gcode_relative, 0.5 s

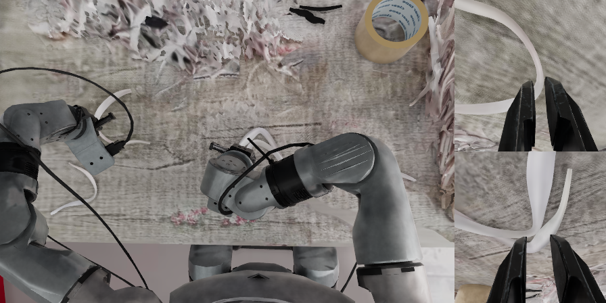R 232 27 42, 32 -13 -94, 37 93 -1, 18. L 288 325 39, 14 10 -99, -51 86 2, 7. Camera 155 -3 704, 13 9 -99, 1 -100 -9

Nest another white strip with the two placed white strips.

T1 G91 G1 X-0.1 Y0.0 Z0.3 A0.0 B0.0 C0.0 S17.5
T2 G91 G1 X-0.5 Y-0.6 Z-0.6 A0.0 B0.0 C0.0 S0.0
